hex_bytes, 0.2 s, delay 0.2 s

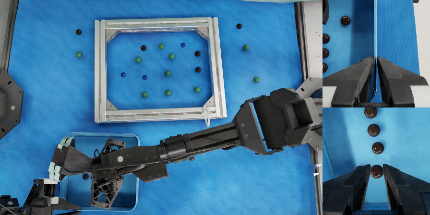R -113 742 -17, -20 97 -12, 19 16 97, 14. L -184 730 -96, 73 68 -1, -2 0 -100, 3. Camera 791, 3 98 21, 100 -3 0

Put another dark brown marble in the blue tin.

7F6807830800800800FFF800800800800800800FFF
